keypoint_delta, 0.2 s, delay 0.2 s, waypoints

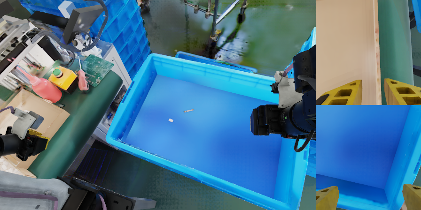R 213 467 166, 3 97 25, 99 0 -11, 69. L -472 537 190, 22 88 42, 87 2 -49, 23. Camera 744, -14 87 46, 99 16 0

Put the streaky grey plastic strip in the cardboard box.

R501500501494500499502501496 L508436502505501496497501501
